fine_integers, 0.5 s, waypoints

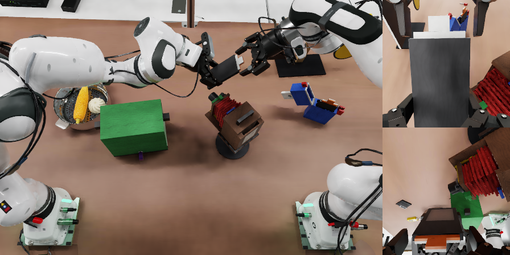R 451 -172 345, -7 70 -71, -99 -10 0, 90. L 444 -105 286, 7 -69 -72, -99 -11 1, 76. Camera -151 -7 1105, 42 0 -91, 2 -100 1
45096,-17155,34460,-18623,16833,7720,8960,44420,-10491,28611,18756,-16764,7531,7624

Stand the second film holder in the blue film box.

45244,-17104,35209,-18485,16720,7828,8960,44477,-10408,28303,18790,-16753,7485,3661
